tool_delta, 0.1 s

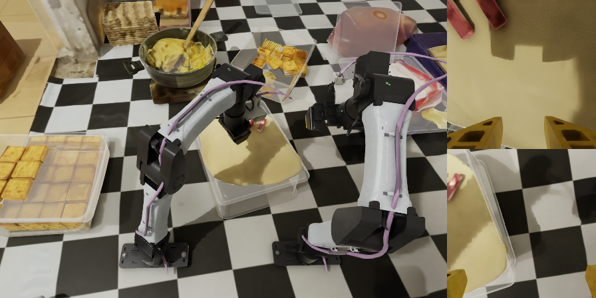R 302 535 452, -1 89 46, 100 -1 3, 94. L 45 634 482, 6 99 12, 54 7 -84, 32. Camera 842, 1 83 56, 100 -2 0

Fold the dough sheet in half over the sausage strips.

R500500500500500500501 L475527484499499530499
